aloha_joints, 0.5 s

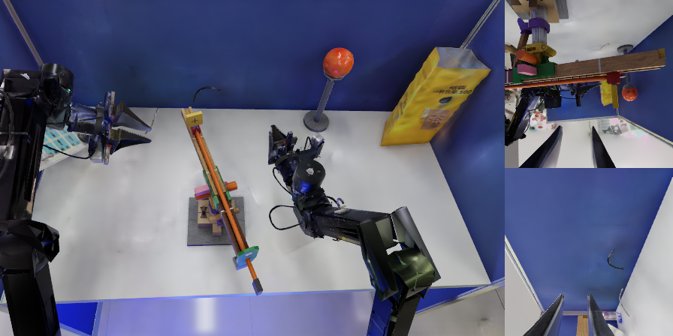R joints 20 112 57 59 3 88, 530 -130 195, 96 28 2, 3 -2 -100, 20. L joints 0 129 143 -93 60 -96, 455 160 274, 10 -86 -50, 99 8 7, 23. Camera -2 9 853, 54 -10 -84, -6 -99 8
[0.007, 2.250, 2.501, -1.615, 1.049, -1.680, 0.26, 0.354, 1.949, 0.986, 1.023, 0.050, 1.530, 0.23]

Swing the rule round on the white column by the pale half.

[0.007, 2.250, 2.501, -1.615, 1.049, -1.680, 0.27, 0.326, 2.162, 1.376, 0.830, -0.432, 1.531, 0.55]
